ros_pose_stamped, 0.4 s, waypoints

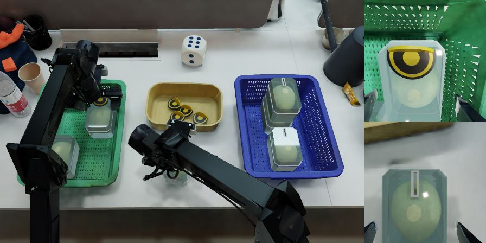R 338 23 90, 37 -13 -92, -25 -97 4, 88. L 497 267 105, 12 0 -99, 2 -100 0, 88. Camera -1 4 872, 51 1 -86, 2 -100 0
right_pose: {position: {x: 0.3380, y: 0.0234, z: 0.0903}, orientation: {x: 0.972, y: -0.117, z: 0.198, w: 0.045}}
right_gripper: {position: 0.0879}
left_pose: {position: {x: 0.4970, y: 0.2674, z: 0.1053}, orientation: {x: 0.998, y: 0.012, z: 0.062, w: 0.000}}
left_gripper: {position: 0.0880}

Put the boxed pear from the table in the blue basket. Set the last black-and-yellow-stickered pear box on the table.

right_pose: {position: {x: 0.3496, y: 0.0234, z: 0.0525}, orientation: {x: 0.971, y: -0.122, z: 0.201, w: 0.039}}
right_gripper: {position: 0.0858}
left_pose: {position: {x: 0.4986, y: 0.2705, z: 0.0654}, orientation: {x: 0.999, y: 0.015, z: 0.053, w: -0.001}}
left_gripper: {position: 0.0854}
